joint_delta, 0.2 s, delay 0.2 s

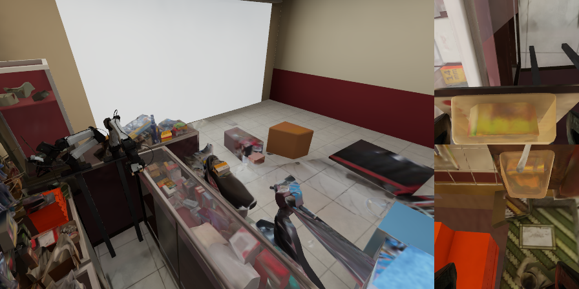R joints -79 20 15 -35 2 5, 33 -355 265, 11 -76 -64, -99 -10 -5, 74. L joints 7 113 80 -60 -8 11, 344 212 206, -7 13 -99, -9 -99 -12, 89. Camera 1678 -72 1142, -68 53 -50, 62 79 0

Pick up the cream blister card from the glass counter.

R780754739208490870501 L621609593441423683490
